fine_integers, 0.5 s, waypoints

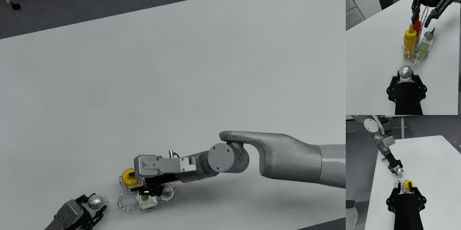R 279 88 167, 8 81 -58, 100 -9 0, 29. L 260 217 55, 42 -67 -62, -85 -52 -1, 38. Camera 172 23 1030, 28 -7 -96, -24 -97 0
27943,8789,16720,-17336,-15762,-8981,2940,25954,21737,5531,21794,-12227,10690,3758

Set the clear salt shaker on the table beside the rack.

27034,3900,19597,-17377,-15696,-8975,3219,25698,21740,5372,21765,-12190,10719,5596
